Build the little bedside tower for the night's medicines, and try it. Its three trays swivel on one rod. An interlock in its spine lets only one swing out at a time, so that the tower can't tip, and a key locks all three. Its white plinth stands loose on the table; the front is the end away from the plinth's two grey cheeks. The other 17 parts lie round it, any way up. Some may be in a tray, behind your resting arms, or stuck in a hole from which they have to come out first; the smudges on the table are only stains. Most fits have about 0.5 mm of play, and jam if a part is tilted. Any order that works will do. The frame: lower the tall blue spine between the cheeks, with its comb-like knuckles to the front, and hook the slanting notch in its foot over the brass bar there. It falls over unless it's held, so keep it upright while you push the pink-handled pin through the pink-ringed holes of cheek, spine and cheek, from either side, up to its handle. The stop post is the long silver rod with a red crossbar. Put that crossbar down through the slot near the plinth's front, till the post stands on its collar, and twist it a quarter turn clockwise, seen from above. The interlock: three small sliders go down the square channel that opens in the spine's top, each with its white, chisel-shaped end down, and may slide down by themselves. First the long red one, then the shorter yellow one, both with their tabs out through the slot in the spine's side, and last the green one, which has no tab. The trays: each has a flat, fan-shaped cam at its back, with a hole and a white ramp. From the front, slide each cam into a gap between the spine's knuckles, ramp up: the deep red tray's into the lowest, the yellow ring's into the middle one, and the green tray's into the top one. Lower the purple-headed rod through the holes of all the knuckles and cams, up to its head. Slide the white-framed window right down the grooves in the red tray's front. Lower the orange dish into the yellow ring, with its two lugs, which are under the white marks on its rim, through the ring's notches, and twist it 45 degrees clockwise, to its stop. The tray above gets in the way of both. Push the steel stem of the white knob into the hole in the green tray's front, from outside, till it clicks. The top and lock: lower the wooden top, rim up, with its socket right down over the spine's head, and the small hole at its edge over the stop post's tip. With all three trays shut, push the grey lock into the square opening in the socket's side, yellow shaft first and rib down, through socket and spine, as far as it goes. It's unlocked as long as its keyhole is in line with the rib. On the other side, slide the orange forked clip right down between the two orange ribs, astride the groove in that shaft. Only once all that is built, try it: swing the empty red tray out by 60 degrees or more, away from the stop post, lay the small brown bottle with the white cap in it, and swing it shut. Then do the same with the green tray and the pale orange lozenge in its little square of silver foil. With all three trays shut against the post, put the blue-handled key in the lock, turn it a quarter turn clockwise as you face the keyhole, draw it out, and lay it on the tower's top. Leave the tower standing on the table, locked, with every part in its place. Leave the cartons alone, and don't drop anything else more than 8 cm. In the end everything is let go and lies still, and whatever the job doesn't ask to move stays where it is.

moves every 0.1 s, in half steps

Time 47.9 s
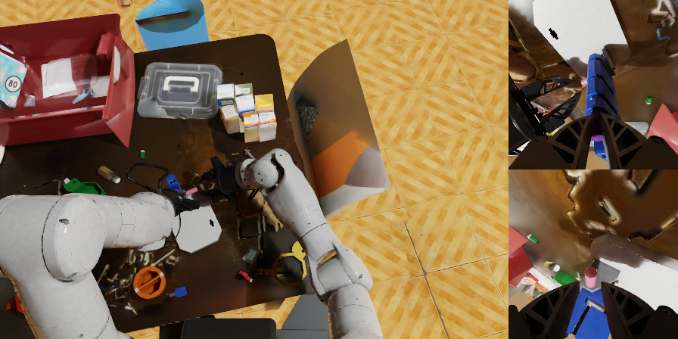C568 R456780348422563502539550422024e545734278 L446755335503586550400499508015e435622276

L500482500
L499472502
L499470502
L499478502
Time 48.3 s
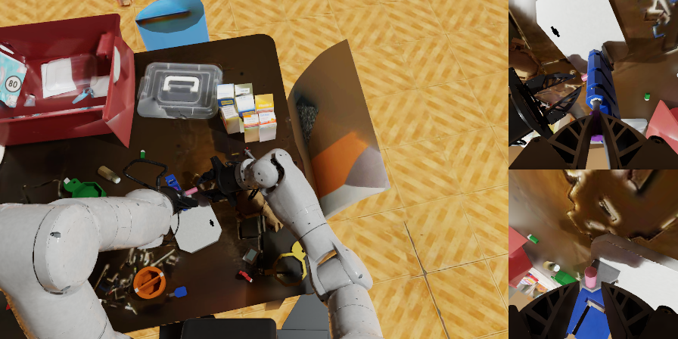C568 R456780348422563502539550422024e545734278 L446751335503587550400499508015e435620272

L500478500
L500472500
L499474502
L499474502
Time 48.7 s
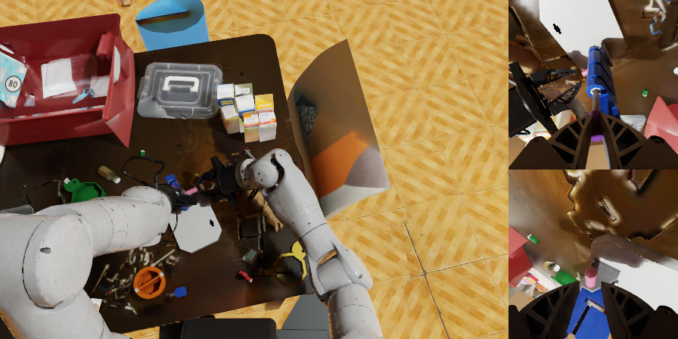C568 R456780348422563502539550422024e545734278 L446746335503587550400499508015e435617268

L500470500
L502472501
L501472502
L500470500
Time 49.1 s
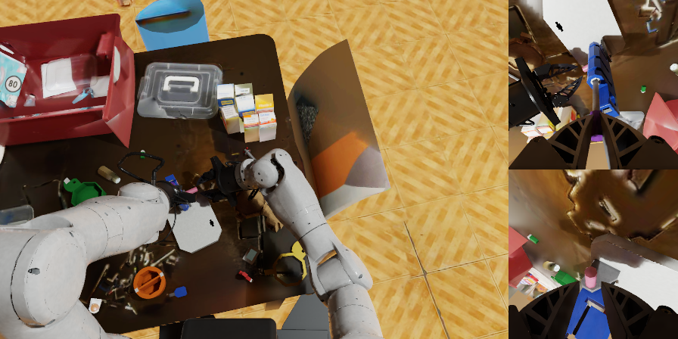C568 R456780348422563502539550422024e545734278 L446741335503587550400499508015e434615264

L499472502
L501472502
L502472501
L501474502
